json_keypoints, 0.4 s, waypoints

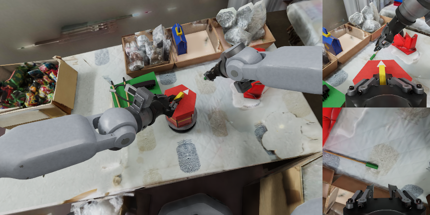R 595 -291 113, 54 10 -83, -32 94 -9, 33. L 474 -126 208, 41 -66 -63, -85 -53 0, 12. Camera 137 -56 851, 45 0 -89, -27 -95 -14
{"right": {"points": [530.5, -303.2, 213.3, 604.0, -315.7, 115.7, 586.9, -266.0, 110.7]}, "left": {"points": [424.5, -47.1, 284.3, 460.4, -134.3, 208.5, 487.5, -117.3, 208.5]}}

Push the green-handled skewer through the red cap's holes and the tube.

{"right": {"points": [564.1, -313.7, 209.2, 628.2, -318.5, 104.6, 593.2, -280.9, 94.5]}, "left": {"points": [424.4, -47.0, 284.2, 465.5, -131.1, 208.5, 482.4, -120.5, 208.5]}}
